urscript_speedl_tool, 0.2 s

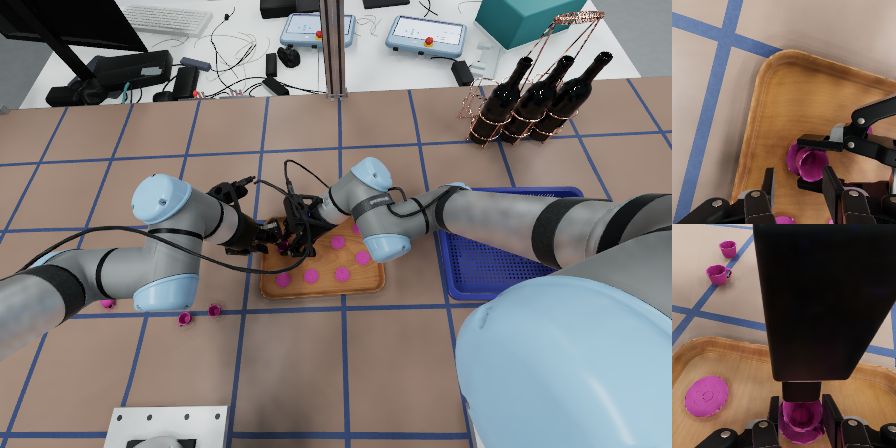R -164 668 239, -70 68 -22, -30 0 95, 35. L -186 637 230, 28 95 9, 91 -30 29, 39. Camera 697, -4 91 41, 100 5 0

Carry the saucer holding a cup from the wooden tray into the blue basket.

speedl(in_tool([0.000, 0.000, 0.000, 0.00, 0.00, 0.00]), a=5) # right
rq_move(179) # right
speedl(in_tool([-0.002, 0.002, 0.003, 0.00, 0.00, 0.00]), a=5) # left
rq_move(143) # left
